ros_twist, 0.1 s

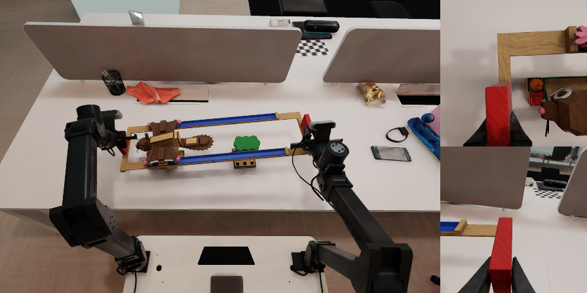R 410 -296 240, 98 5 -18, 7 -100 7, 16. L 374 389 190, 46 -3 -88, 7 -99 7, 16. Camera -93 41 915, 53 -2 -85, 0 -100 2

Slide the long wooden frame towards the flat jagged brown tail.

right_twist: {linear: {x: -0.002, y: -0.010, z: -0.150}, angular: {x: 0.10, y: -0.02, z: 0.00}}
right_gripper: {position: 0.000}
left_twist: {linear: {x: 0.004, y: -0.003, z: -0.090}, angular: {x: 0.07, y: 0.00, z: 0.00}}
left_gripper: {position: 0.000}
